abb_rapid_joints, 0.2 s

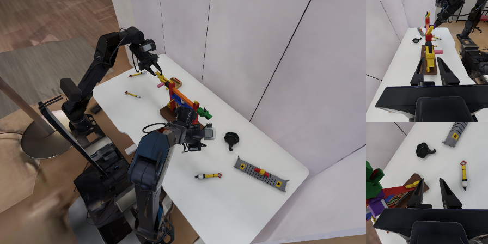R joints 29 106 -58 10 -28 67, 366 -216 164, 63 -20 -75, -61 -73 -32, 40. L joints 2 144 -134 86 -77 97, 422 187 243, 2 -97 -26, -100 -2 -2, 35. Camera 30 -471 900, 37 43 -82, 76 -65 0
T_ROB_R: MoveAbsJ [29.2,106.1,-58.0,10.2,-27.9,67.4], vmax, fine, tool0;
T_ROB_R: g_MoveTo 39.5;
T_ROB_L: MoveAbsJ [2.1,143.8,-134.3,85.6,-76.6,96.5], vmax, fine, tool0;
T_ROB_L: g_MoveTo 34.8;

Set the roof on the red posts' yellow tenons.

T_ROB_R: MoveAbsJ [24.0,108.9,-59.1,10.6,-28.5,66.1], vmax, fine, tool0;
T_ROB_R: g_MoveTo 40.3;
T_ROB_L: g_MoveTo 35.7;
